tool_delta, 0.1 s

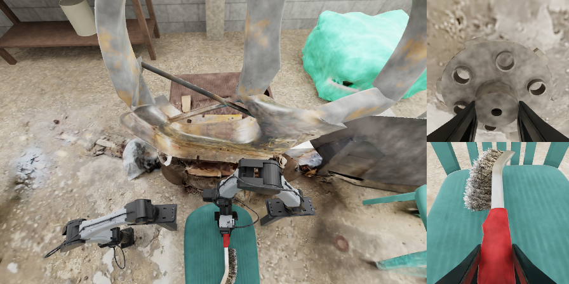R 58 921 74, 2 55 -83, -100 2 -1, 31. L -506 1292 76, 2 100 0, -29 0 96, 42. Camera 1379, 0 86 52, 100 0 0

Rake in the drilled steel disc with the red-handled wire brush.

R507501497499502500469 L500500500500500500458
